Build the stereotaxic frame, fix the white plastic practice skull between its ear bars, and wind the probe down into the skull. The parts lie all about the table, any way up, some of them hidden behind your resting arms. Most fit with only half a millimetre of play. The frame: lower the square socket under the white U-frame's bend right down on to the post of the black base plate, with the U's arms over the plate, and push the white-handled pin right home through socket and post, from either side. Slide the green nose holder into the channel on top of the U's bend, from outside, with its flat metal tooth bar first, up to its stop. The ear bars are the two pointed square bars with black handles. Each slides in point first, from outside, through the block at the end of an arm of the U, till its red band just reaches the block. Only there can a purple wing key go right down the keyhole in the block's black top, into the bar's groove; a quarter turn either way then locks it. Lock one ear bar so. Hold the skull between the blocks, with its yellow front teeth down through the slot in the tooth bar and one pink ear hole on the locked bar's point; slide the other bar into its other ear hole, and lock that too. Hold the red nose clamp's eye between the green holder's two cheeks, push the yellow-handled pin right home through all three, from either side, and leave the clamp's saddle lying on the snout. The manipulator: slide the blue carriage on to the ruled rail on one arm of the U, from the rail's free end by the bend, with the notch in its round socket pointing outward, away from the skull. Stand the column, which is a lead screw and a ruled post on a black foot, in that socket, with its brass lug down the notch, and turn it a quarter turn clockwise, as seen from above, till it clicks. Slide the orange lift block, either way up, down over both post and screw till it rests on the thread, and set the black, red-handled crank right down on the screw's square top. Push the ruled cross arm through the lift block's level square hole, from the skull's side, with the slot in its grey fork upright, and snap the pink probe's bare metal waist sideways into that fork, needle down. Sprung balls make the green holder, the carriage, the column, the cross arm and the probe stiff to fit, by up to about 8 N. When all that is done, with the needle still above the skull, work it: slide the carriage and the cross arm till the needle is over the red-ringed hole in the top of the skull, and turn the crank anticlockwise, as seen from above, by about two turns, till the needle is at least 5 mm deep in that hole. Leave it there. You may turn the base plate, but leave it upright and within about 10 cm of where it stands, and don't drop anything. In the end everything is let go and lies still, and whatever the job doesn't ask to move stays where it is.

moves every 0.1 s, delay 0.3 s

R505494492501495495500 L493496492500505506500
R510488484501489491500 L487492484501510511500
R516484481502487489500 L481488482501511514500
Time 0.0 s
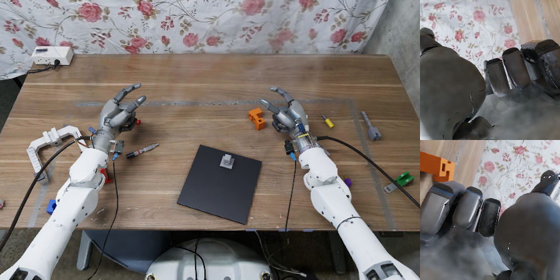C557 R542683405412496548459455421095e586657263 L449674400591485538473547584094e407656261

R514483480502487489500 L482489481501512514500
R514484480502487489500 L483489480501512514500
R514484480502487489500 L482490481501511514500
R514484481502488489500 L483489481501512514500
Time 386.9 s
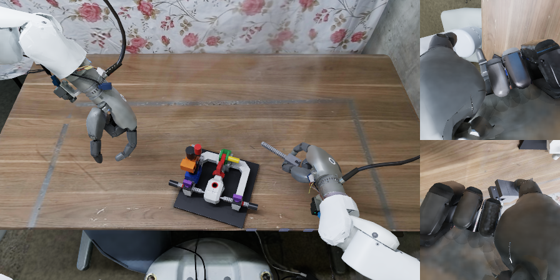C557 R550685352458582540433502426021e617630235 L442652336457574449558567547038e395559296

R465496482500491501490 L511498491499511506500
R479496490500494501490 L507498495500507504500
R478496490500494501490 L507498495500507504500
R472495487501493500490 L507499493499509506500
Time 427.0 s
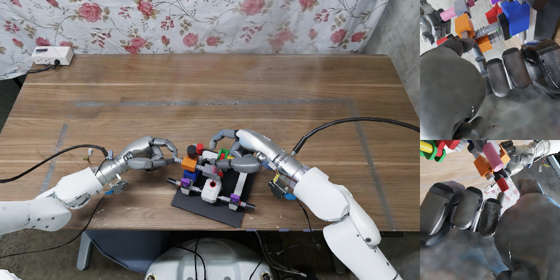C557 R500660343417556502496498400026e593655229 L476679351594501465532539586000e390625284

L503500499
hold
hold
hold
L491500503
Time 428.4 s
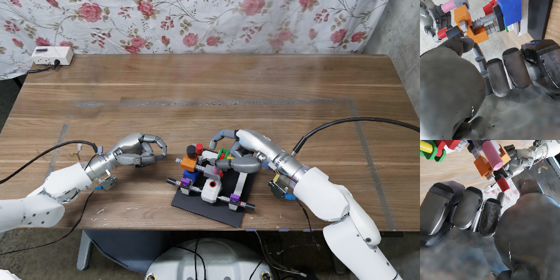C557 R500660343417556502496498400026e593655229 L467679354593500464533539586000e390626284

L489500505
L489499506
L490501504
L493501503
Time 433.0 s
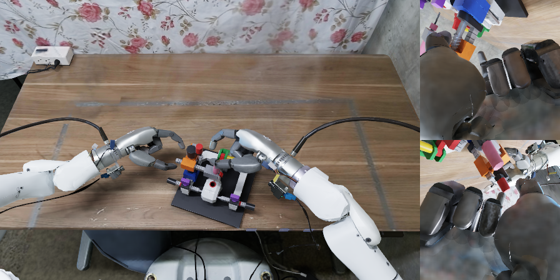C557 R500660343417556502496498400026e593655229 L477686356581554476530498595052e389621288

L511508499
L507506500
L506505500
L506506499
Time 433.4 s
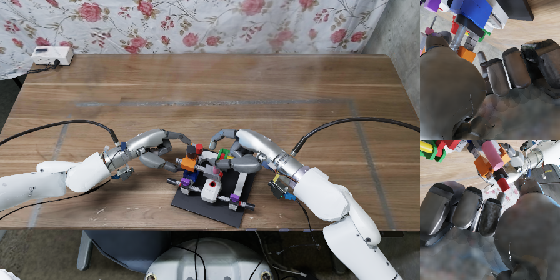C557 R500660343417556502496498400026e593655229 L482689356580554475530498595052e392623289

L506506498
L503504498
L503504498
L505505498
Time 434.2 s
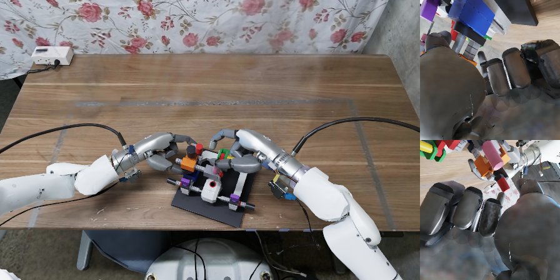C557 R500660343417556502496498400026e593655229 L486692355580554476530498595052e394625290

L500501499500500500460
L500501500500500500469
L500501500500500500469
L500501500500500500469
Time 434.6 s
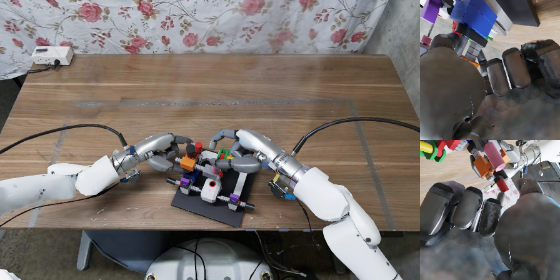C557 R500660343417556502496498400026e593655229 L486691355581554476530498595034e394625290

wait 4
L499501499
hold
L499501498
L499501497
L498501496
L498501496
L498501496
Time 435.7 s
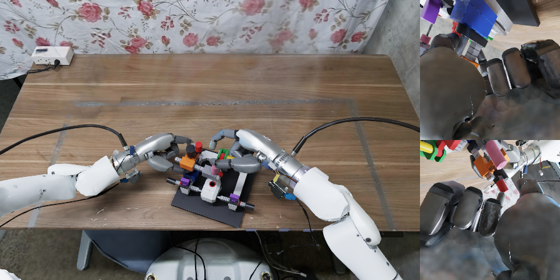C557 R500660343417556502496498400026e593655229 L486691355581554476530498595034e394625290

L499501496
L499501497
L499501497
L499501497
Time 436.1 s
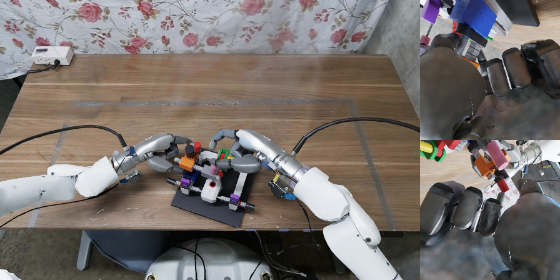C557 R500660343417556502496498400026e593655229 L486691355581554476530498596034e394625290

L499501497
L499501497
L499501498
hold
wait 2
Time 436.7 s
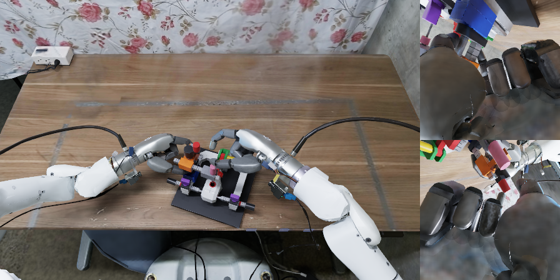C557 R500660343417556502496498400026e593655229 L485691354581554476530498595033e393625290

L500500499500500500523
L500500499500500500523
L500500500500500500519
L501496504
L501495505
L501496504
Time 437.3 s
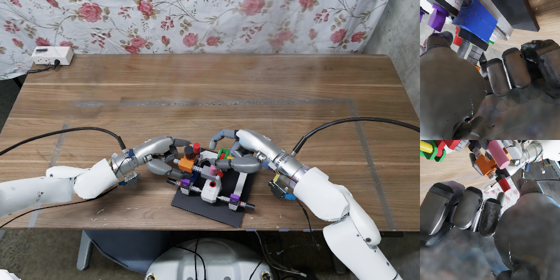C557 R500660343417556502496498400026e593655229 L485693353580554475531499595051e393625289

L501497503
L495494504
L489491505
L474483510
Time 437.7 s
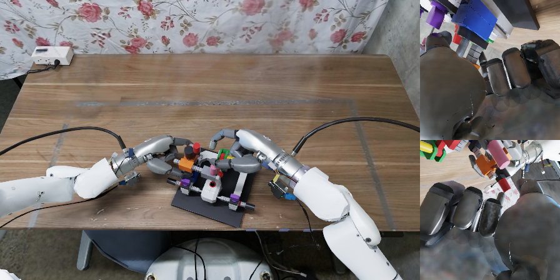C557 R500660343417556502496498400026e593655229 L485692354580554475530498595051e393625289

L463477513
L474484510
L490496503
L500502497
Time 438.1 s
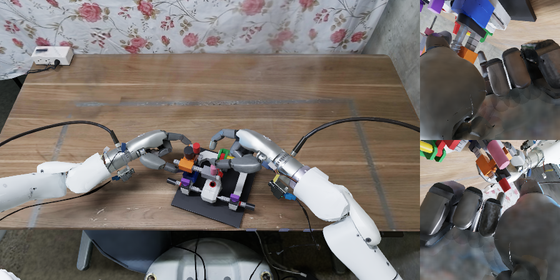C557 R500660343417556502496498400026e593655229 L477685357581553475530498595051e391622289

L500502498
L500502498
L500502498
hold
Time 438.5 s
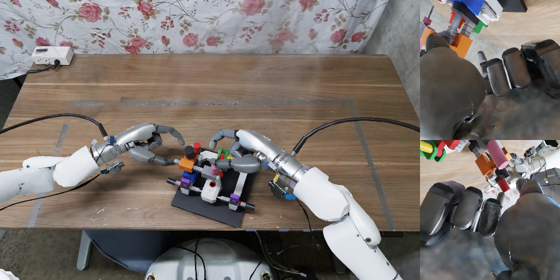C557 R500660343417556502496498400026e594655229 L475684358581554476530498595051e390620289

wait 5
R513498504498499499500 L501495514501503501479
R527497508497497497500 L502489528502506503479
R535495514499497496500 L503484537504506503493
R537494516499497497500 L502481532504507504500
R538495515498497497500 L503482525504509506500
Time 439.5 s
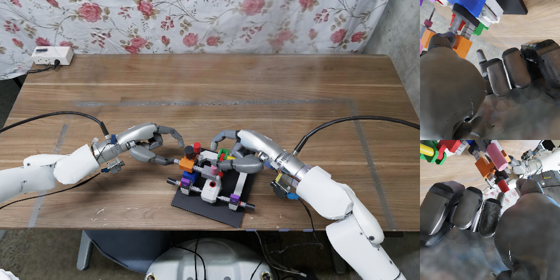C557 R505660343418557497499494400026e595654231 L476683361578555471535499594031e394621292

R536495515499498497500 L503481522504509506500
R535494514499497497500 L504481512504509505500
R536495514498497497500 L504480503504510505500
R535495515499498497500 L505480500504509505500
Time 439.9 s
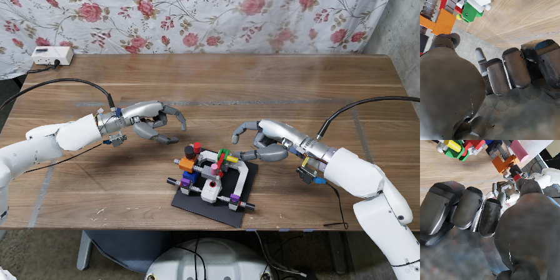C557 R518658348421560492504491400026e601650236 L477676371571561464547498588031e403621301

R535495514499497497500e514486517 L507479490504509505500e487484500
R536494514498496497500e515485520 L507478479503510505500e475480493
R535495514498498497500 L508473479504509502500
R533495514498498498500 L509475475504508501500
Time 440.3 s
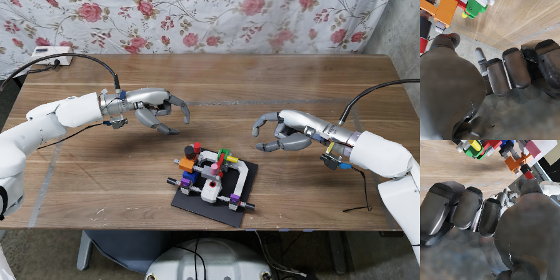C557 R531657352424563485510488401026e605646242 L479671369559569458559500581031e406617305

R534495513498497498500 L507482469502507502500
R534494514498497498500 L506486467501506502500
R534495513498497497500 L505490481501504500500
R533496512498496497500 L503495494
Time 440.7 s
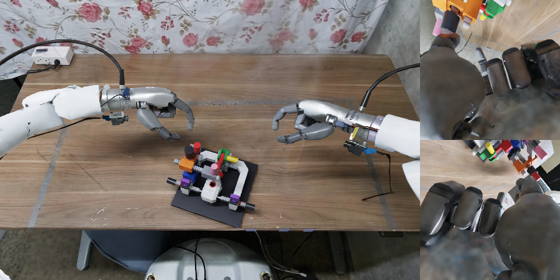C557 R544655356427565479514484402026e609641250 L481663358551573454567499574031e397610301

R530496512498497498500 L501498500
R519497509e510481512 L501498501
R515498507499499499500e511479509
R515501505498498498500
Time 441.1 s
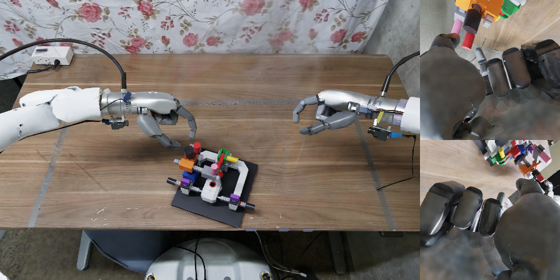C557 R557654361431567473519480404026e612636258 L482661353549573453570499571031e393607299

R514500505
R512498505499499499500
R510498504e507484508 Le498504497
R508498504500499500500e508482507 Le498505497
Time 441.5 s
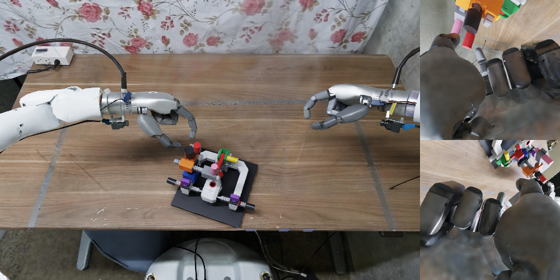C557 R563653363432567471520478404026e615630263 L482661353549573453570499571031e393607299

R508502502
R506502502499498499500
R507499503
R505498504e504488506
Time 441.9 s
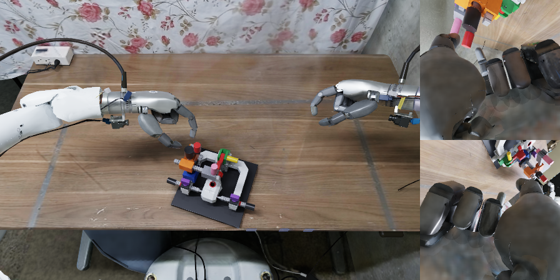C557 R566652364433568469521478405026e616625265 L483660354549573453570499571031e393608298

R502500502e505489502
R502502500
hold
hold
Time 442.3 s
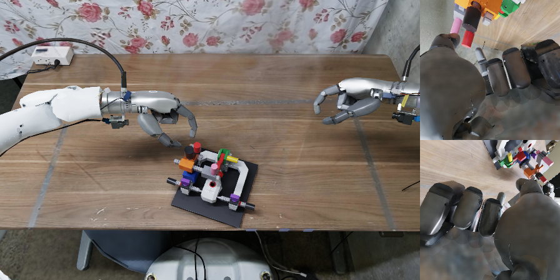C557 R569652365434568468522477405026e617623267 L483660354549573453570499571031e393608298

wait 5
L508501497
L515502495500501500500
L516501494499502499500
L513501496
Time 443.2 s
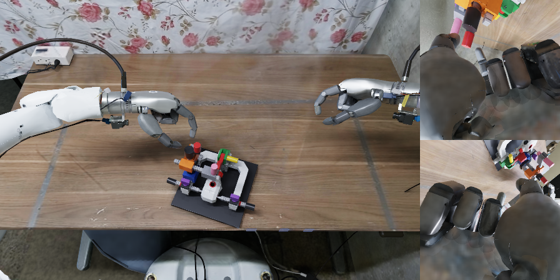C557 R569652365434568468522477405026e617622268 L483661353549573453570499572031e393608298

L511502497500502500500
L509502496
L507503497
L505505498
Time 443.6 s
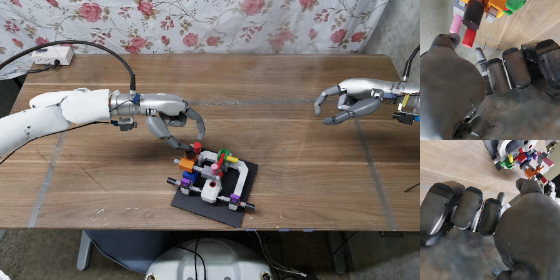C557 R569652365434568468522477405026e617622268 L488661352549573452571499570031e394608299

L504504498
L503504498
L503504498
L503503498
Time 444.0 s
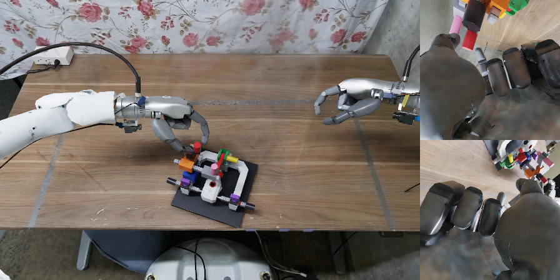C557 R569652365434568468522477405026e617622268 L490663351548573451572499570031e395609300

L502501499
L502500500500500499468
L502500500500500499468
L501500500500500500488
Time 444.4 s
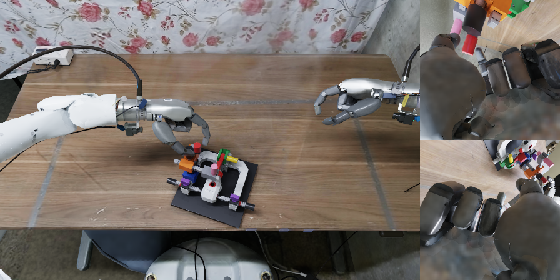C557 R569652365434568468522477405026e617622268 L491664350548573451572499570031e395610299

L501500500500500500488
L501500500500500500488
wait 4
L500500502
L500500504
L499500505
L498500505
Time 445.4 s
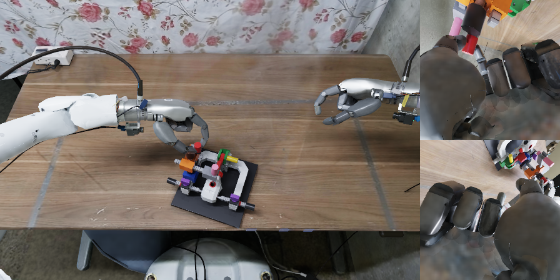C557 R569652365434568468522477405026e617622268 L491664350549573451572499570015e395610300

L497500507
L496500508
L494500509
L492500508
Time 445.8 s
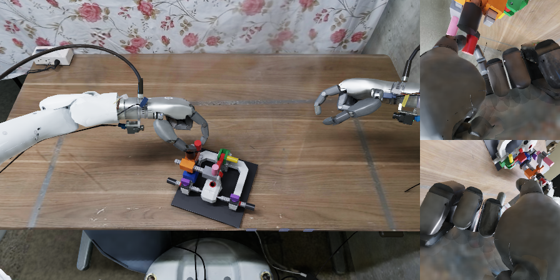C557 R569652365434568468522477405026e617622268 L491664352549573451572499570015e397611301

L491500507
L491500505
L490500503
L490500501
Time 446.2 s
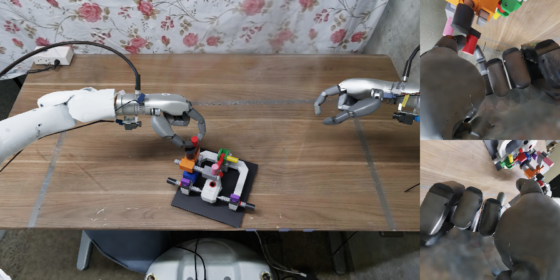C557 R569652365434568468522477405026e617622268 L488664355548573451572499570015e399611302

L490500499
L489500498
L489500496e493505493
L491500494e492506491
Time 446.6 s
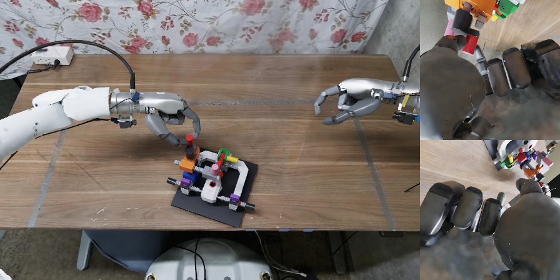C557 R569652365434568468522477405026e617622268 L485664355548573451572499570015e398611302

L493499493
L495500491
L497500491
L498500490
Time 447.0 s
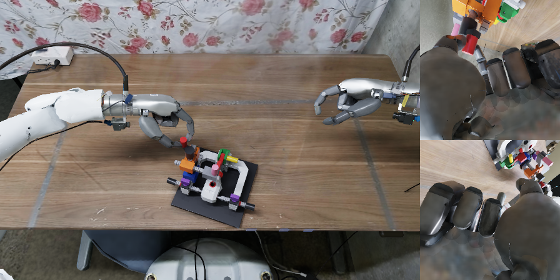C557 R569652365434568468522477405026e617622268 L481664353548573451572499570015e396612299

L500500489
L502500490
L504500491
L505500491
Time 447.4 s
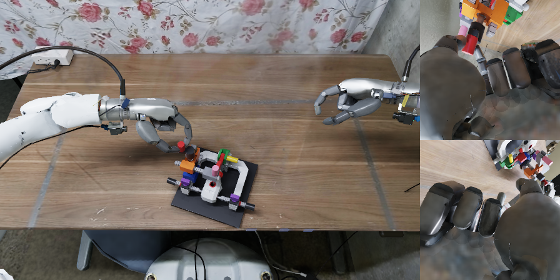C557 R569652365434568468522477405026e617622268 L481664350548573452572499570015e392611296

L506500492
L507500494
L509500496
L509500498
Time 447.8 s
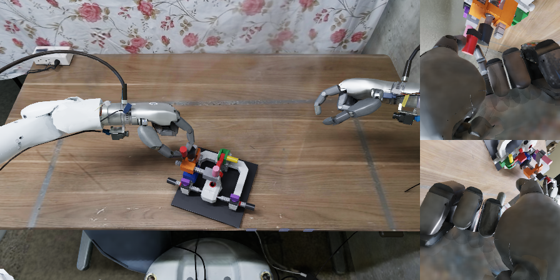C557 R569652365434568468522477405026e617622268 L483664346548573452572499570015e390611295

L509500500
L509500502
L509500503
L508500505e506507503
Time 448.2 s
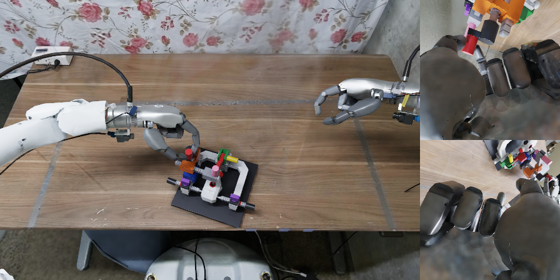C557 R569652365434568468522477405026e617622268 L486664345548573451572499570015e390611294

L507499508e507507504
L506499509
L504499510
L502499510
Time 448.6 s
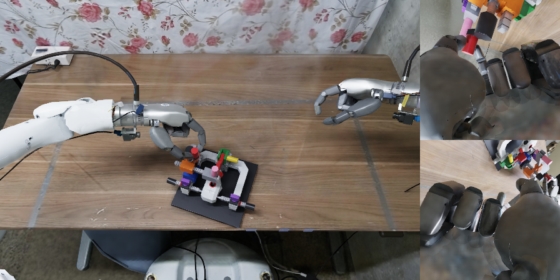C557 R569652365434568468522477405026e617622268 L490664347548573451572499569015e392612296

L499500511
L498500511
L496500511
L495499510
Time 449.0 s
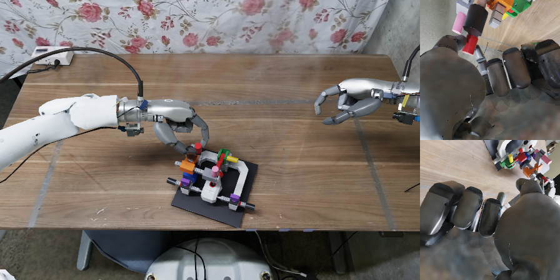C557 R569652365434568468522477405026e617622268 L491664351549572451572499570015e395614298

L493500509
L492500508
L490500506
L490500505
